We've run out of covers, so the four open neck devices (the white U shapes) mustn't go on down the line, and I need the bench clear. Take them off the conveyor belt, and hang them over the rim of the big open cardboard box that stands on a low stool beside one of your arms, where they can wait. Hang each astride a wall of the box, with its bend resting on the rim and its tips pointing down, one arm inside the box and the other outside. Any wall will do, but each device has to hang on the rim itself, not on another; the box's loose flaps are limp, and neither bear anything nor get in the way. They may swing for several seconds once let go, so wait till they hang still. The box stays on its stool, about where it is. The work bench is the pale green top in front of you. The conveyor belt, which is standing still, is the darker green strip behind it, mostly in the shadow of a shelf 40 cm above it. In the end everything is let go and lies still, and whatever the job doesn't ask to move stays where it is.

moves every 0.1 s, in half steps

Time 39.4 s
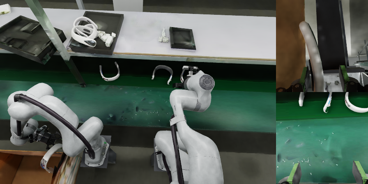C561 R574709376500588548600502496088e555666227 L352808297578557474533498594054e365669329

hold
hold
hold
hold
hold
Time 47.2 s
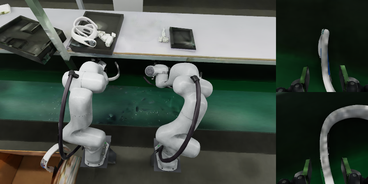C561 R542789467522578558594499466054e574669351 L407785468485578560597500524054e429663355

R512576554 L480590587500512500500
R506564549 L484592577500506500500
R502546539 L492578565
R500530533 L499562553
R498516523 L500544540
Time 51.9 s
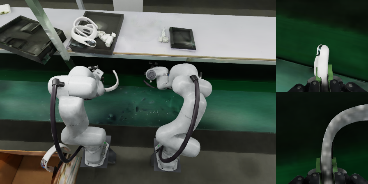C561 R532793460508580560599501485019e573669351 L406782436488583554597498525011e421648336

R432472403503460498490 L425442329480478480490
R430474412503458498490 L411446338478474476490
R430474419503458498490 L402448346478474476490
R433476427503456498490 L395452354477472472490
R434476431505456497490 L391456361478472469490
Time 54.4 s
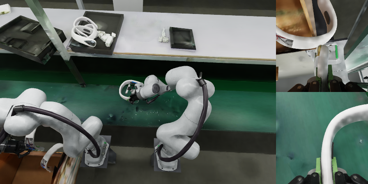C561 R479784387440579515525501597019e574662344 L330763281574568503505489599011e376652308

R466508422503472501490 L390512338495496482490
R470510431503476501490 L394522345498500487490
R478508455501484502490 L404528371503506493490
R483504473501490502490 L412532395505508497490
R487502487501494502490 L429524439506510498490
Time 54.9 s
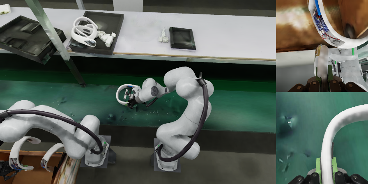C561 R476785377439579508515501599019e574662345 L320766254579562505499493600011e357668304

R488500493 L442516473507510500490
R490500495 L452508496508510502490
R490500495 L457504507509510503490
R490500495 L459504507509510503490
R491500497 L463504505509510503490
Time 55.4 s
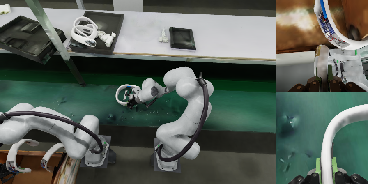C561 R475785376439579507513501599019e574663345 L317766252580560504501493600011e353672302

R493500500 L466506503508508505490
R496500505 L471506500505504504490
R499500506 L478504500
R500500507 L485502503
R499500506 L492500503
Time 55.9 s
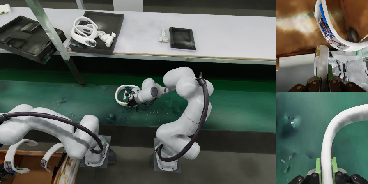C561 R474785376439579507512501599019e574663345 L313768252579561503504490599011e352675302

R499500506 L498498504
L502498503
L502498503
L504498502
L504498502
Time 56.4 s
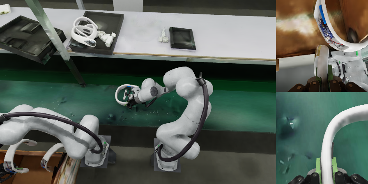C561 R474785377439579508513500599019e574663346 L313768252579561503504490599011e351676302

L504498502
L504498502
L504498502
L504498502
L504498502
R502518489500496500490 L502538506
R500534478500492500490 L499580510
R500550478500494500490 L497626509
R500560481 L497662502
R502556484 L498678494
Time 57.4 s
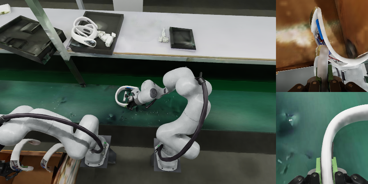C561 R474791375439579507512500599019e575667349 L313782255578562505503488599011e349680302

R503548486 L501682490
R503530491 L497664488
R503516493 L492642488
R503506498 L487612487
L482590488
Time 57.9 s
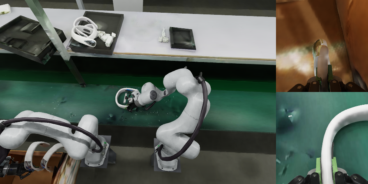C561 R474795374438578506512501599019e577671352 L315808255579561505503488599011e342694300

R504500499 L482568488
R504500499 L482556488
R506500498 L485540488
R503500498 L486530490
R503500498 L487524492
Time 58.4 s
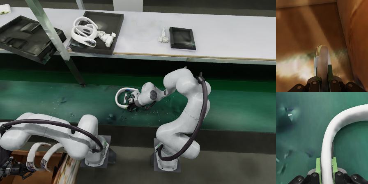C561 R474796374438578506510500599019e577672352 L314814255579561505503489599011e341699299

L489520490
R502498496500500500536 L490520492497500502540
R501498497500500500536 L492520491497500502540
R501498497499500498536 L493520493498500501540
R501498497497500499526 L494516494498500501533
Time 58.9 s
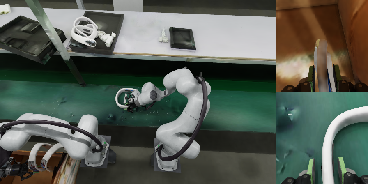C561 R474796374438578506510500600048e577672352 L313815254579561504503489599041e341700299

R502498496497500499513e508498497 L495514496498500501520
R502498496e508498497 L498508497498500501507
R508504495
R511506491
R507500496
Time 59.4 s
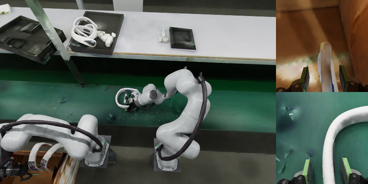C561 R474796374438579505509501600055e578672352 L312817253579562504503490599054e340702298

R503496501
R501496502
R504496502
R506498501
R506498501
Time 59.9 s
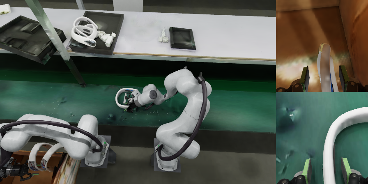C561 R473796374438578505509501600055e578672352 L312817253579562504503490599054e340702298

R506498501
R503498501
hold
hold
hold
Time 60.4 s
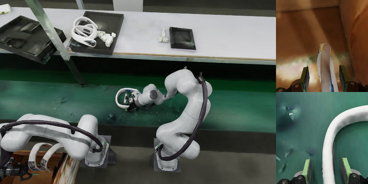C561 R474795374439579505510501600055e578671352 L312817253579562504503490599054e340701298

hold
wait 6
L504500502
R512484500 L481478500
R526468500 L458458501
R543454503501504502500 L431418504503504498500
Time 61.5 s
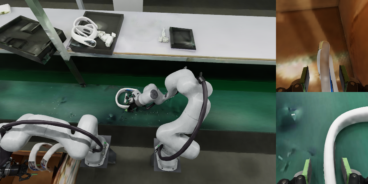C561 R475793373438578504509501600055e579670350 L310814254578562504503490599054e341700298

R555448507502506499500 L411388510506506498500
R565448508500512500500 L412360515513516498500
R569452510500514500500 L422346515519524497500
R574456514498522501500 L450346518524530496500
R577460519496528505500 L470352524526534495500
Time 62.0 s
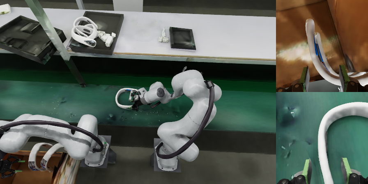C561 R486785376437577509515501599055e585663341 L297788259577563504511479597054e342695297

R587466527496534505500 L492376536524534496500
R594470534494538506500 L508394549524534496500
R603476545494542506500 L526416574526536495500
R609482553496544505500 L547432594527538494500
R612488558498546504500 L569452620532544494500
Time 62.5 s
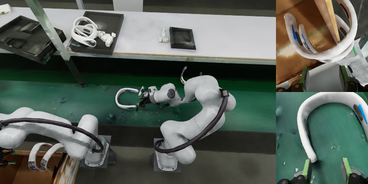C561 R504780383438575521537505593055e597661329 L297771273577564502529463588054e347683301

R612492563499548503500 L582466637537550495500
R612498566501548502500 L593486647541554497500
R611502568501550502500 L599500648544558498500
R610506569502550503500 L602512641545560499500
R606508572503550505500 L601520633546560501500
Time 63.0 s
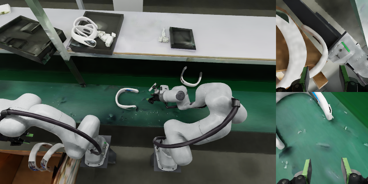C561 R527781393448577538562504578055e607661317 L311770304578563496551440562054e359667312

R602508572503550505500 L604522623547560503500
R600508573504550507500 L604522616547560503500
R600506573504550507500e591570434 L610520607548558504500
R604502575505550508500e590574429 L614518605548558504500
R608500570507550507500 L621516598551556505500
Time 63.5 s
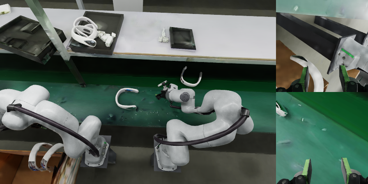C561 R549784403464578551583502555055e615665308 L332776329575565488566428520054e372657317

R609498565507548507500 L626514595553554504500
R612494563508550505500 L632512588554552503500
R614490564508552505500 L634510582554552503500
R618484564508554505500 L639510574554552503500
R622480563508554505500 L640508569554554503500
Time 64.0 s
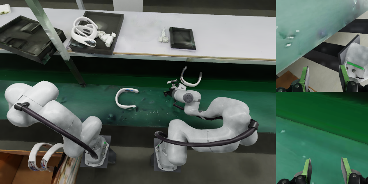C561 R570786410483579559596500528055e622670297 L358780346571569486564428474054e385649317

R629476562508554505500 L643506562554554503500
R632474560508554505500 L645504558554554503500
R634476559508552505500 L646502553553554501500
R634476556509552503500 L649502549553554501500
R635480557510552505500e530542473 L650500548555554500500
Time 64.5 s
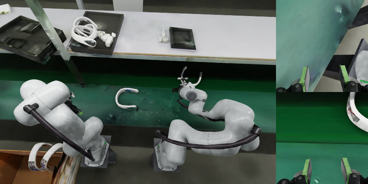C561 R594784416503579562600497498055e623670292 L387783357568572486547442434054e399643315

R634482559510552505500 L651500549556554502500
R635484560509550506500 L656498549556554502500
R634486563509548506500 L660496548553554501500
R634492563509546506500 L665494548553554501500
R634498563509544506500 L666492549552552502500
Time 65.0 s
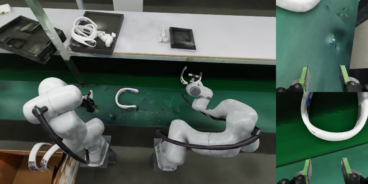C561 R617782422522577559595496470055e624672292 L420784366566574488521467408054e413640312

R628506565509540506500 L668490548549550502500
R625512567509538506500 L669488547546548501500
R614516564507534507500 L663484544542542502500
R604518561507530507500 L657482543538538499500
R588520555506524506500 L635480539531530499500
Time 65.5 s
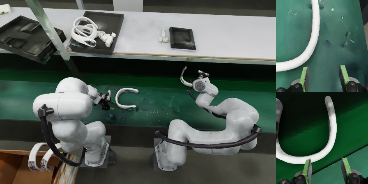C561 R638781429533576556588497453055e627677295 L451785372564576490496490401054e423639309

R579520549506522506500 L618480535526526500500
R556520538504516507500 L576480532521518499500
R536520529504512507500e518536520 L546480530515512497500
R522520524503508505500e514532515 L525478531511508495500
R516518518503506505500 L516478532509504496500
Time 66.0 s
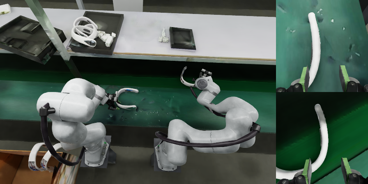C561 R644782433535576554585497448055e628680297 L462785372562578490489496401054e426639308

R514516517503506505500 L516478532509504496500
R515514516503506505500 L516478532509504496500
R513514516503506505500 L515482526507504496500
R508514512502504503500 L514486517
R503510508 L510492505
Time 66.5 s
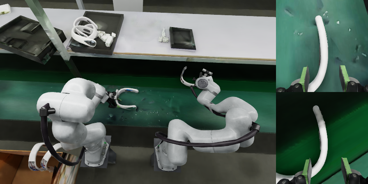C561 R646784434535576554584500446055e629682298 L463782376563578492488500401054e426639307

R501504504 L509496499
L504498495
R502494499 L502500496
R502492496
R502492496
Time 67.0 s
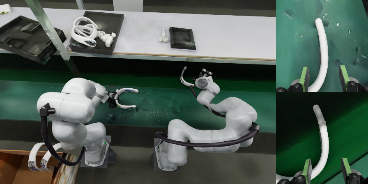C561 R646785435535577554584501445055e630684299 L464782376563577492487500401054e426639307

R502492496
R502492496
R502494496
R502494496
R501496494
R501496494
R501496494
R507524510500504500500 L517524496500502500500
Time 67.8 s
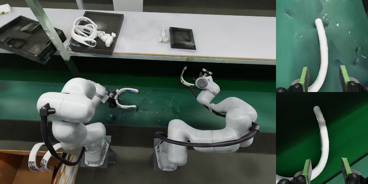C561 R646784435535576555584500446055e630684299 L464782376563577492487500401054e426639308

R511550524500508500500 L536548496
R519572540500508500500 L548566493
R523588557502508503500 L556582490498506504500
R520588563502504506500 L549578492498506504500
R516584561503502508500e518586557 L545570499
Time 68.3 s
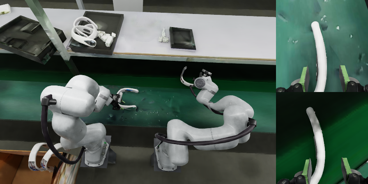C561 R651792439540575552581497442055e631689305 L471790374564577491486501401054e425640316

R511574550503502508500 L537556505
R510564541502500506500 L532548505
R502548529502500506500 L522536505
R497538521502498506500 L515526505
R492534517502498506500 L510520505
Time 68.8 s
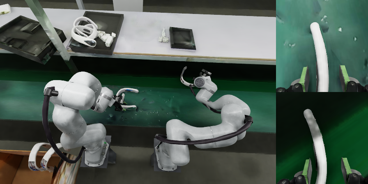C561 R654797444541575552580498441055e632695310 L474795374564576491486500401054e424643324

R490532514500496507500 L508516505
R489532512500496507500 L507516503
R487532513500496507500 L507516503
R487530513500496507500 L508516502
R490522511 L507512503
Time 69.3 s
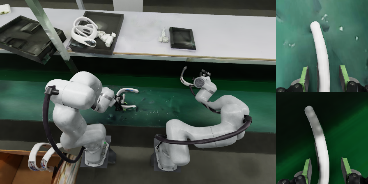C561 R653800445539576553581499441055e633697311 L475796374563577491485500401054e424643326

R495512508 L504508502
hold
R502496499
R501492497
R499492496 L497496499
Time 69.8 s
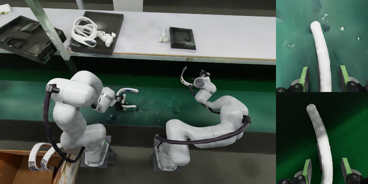C561 R652802446537576553582501442055e633700311 L476797374563577490485500401054e424644328

R499494496 L497496499
R499494496 L497496499
R499494496 L497496499
R499494496 L497496499
R499494496 L497496499
R499494496 L497496499
R501494494 L497496499
R500496493 L497496499
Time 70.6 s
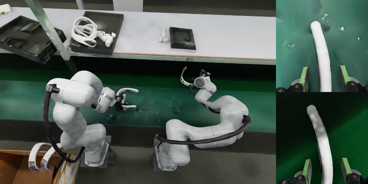C561 R653801446537576553582501442055e633699311 L476797374563577490485500401054e424644328

R498498494 L497496499
R497500495 L497496499
R497502495 L497496499
R498502494 L497496499
R501502494 L497496499
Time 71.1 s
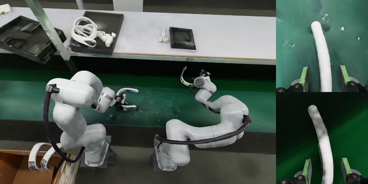C561 R652801446537576553582500443055e633698311 L476797375563577490485500401054e424644327

R502502496 L496498498
R504502495 L498498497
R504502495 L497500495
R502502496 L498500494
L498500494
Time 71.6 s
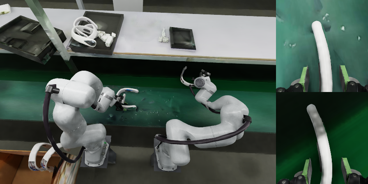C561 R652801445537576553582500442055e633698311 L475797375563577491485500401054e424644327

L499500496
hold
hold
hold
hold
R501498502502502499460 L502498499499500498460
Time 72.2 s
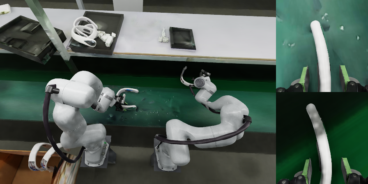C561 R652801445537576553582500442054e633698311 L475797374563577491485500401054e424644327

R501500502502502499460 L502498499499500498460
R499498503502500499460 L500498500500500500460
R499498503502500499463 L500500500500500500461
R499498503502500499480 L500500500500500500478
R498498504502500499483 L501500502500500500481
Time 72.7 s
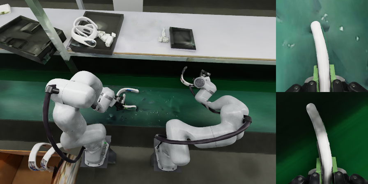C561 R652801445538576552581500441018e633698311 L475797374563577490485500401019e424644327

R498498504502498499483 L501500502500500500481
R498498504502498499483 L501500502500500500481
hold
hold
hold
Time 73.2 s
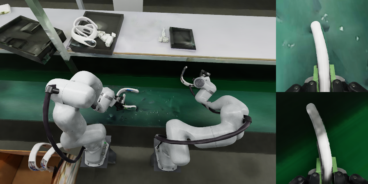C561 R652801445538576553581500442018e633698311 L475797374563577490485500401019e424644326

hold
R496484501 L492474498
R492468498 L483448496
R480454494 L457422492493492504490
R473444489 L426406486486486512490
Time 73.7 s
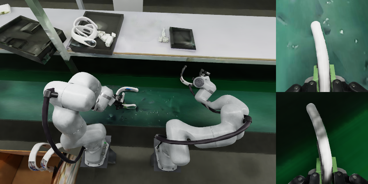C561 R650798446538575554582500443018e633696311 L474791375565576490487498401019e425642320

R456444481 L382402477478476517490
R444448472 L351404473472466523490
R423456466496504501490 L326416470469456525490
R408462465494504502490e471426492 L314428471464450526490
R392470463496504501490e467426500 L315442473464446526490
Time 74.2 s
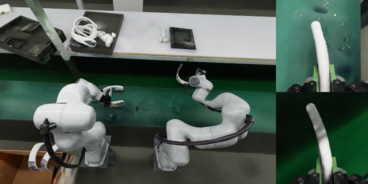C561 R636791444536575555582502443018e630688309 L446775372558581491513479403019e429638295

R387474462494504499490 L320452476463444527490
R382478462496504498490 L327460479463442527490
R382480465495504496490 L332462483463442524490
R381480468498504497490 L335460488463442524490
R382480469499506496490 L334458491462440522490
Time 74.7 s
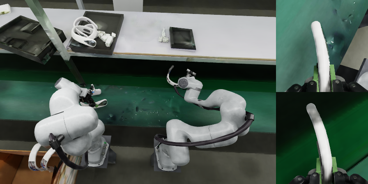C561 R612790437536577554582502442018e625680311 L415768366550586492551463422019e432639289

R382480469501506497490e454444528 L334458491462440522490
R385480470501506497490e450444533 L334460491462442522490
R385480470502508496490 L336462490461442521490
R387480469501508494490 L335466488459442517490
R386480467501508494490 L333472489455442515490
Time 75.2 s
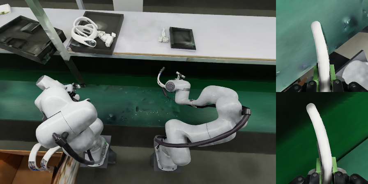C561 R587790430536576554580504440018e619674316 L388760361542590491581459458019e431639292

R383480467501508497490 L330478489454442513490
R384482465501508497490 L328482488454442511490
R383482464499506496490e437458546 L326486489453442509490
R385482463499504496490e432456546 L324488483452442507490
R385478463498502494490 L323488481451442506490
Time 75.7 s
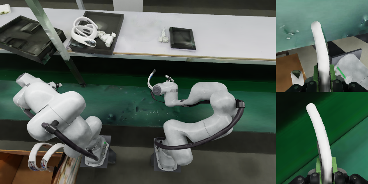C561 R564791422537577553578505438018e612671324 L362753356540590484591460504019e418638300

R386474460498500494490 L320490476452444503490
R386474457499500491490 L317490471451444501490
R388474453499498491490 L315494461450444499490
R389476451497498492490e417460537 L314496452448442498490
R389474446498498494490e415460534 L320500440450444497490
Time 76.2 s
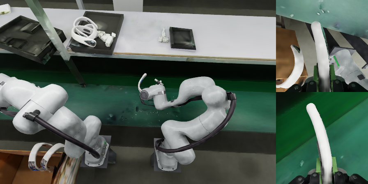C561 R541790411537577552579502439018e602667333 L335747347548585478581466548019e398642308

R390472445500498493490 L327504429452448496490
R390470445500500493490 L343514406453450495490
R388472442500500493490 L359520389453452495490
R387474444e401472531 L367536369453452495490
R389478446e400474529 L370546355452452493490
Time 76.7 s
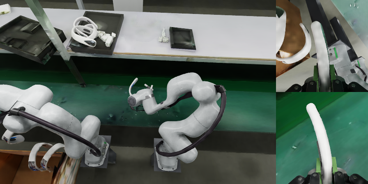C561 R521789397538577551580501440018e588664341 L314746327560577478557478579019e378651311

R397478455 L375558355457456492490
R405476464 L377566358458460491490
R417476475 L391568380466470491490
R426480481 L403566399468478492490
R450482492 L426554438475490495490
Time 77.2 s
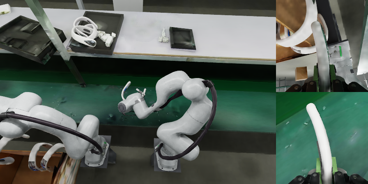C561 R506787388538575553580501441018e576663345 L299753303569570483535488593019e362664309

R468486502e464490500 L446540468482496498490
R482488509e478490495 L464530488484502498490
R489488512 L472522494486504500490
R489488512 L477520494488504500490
R486486512 L478524493488504500490
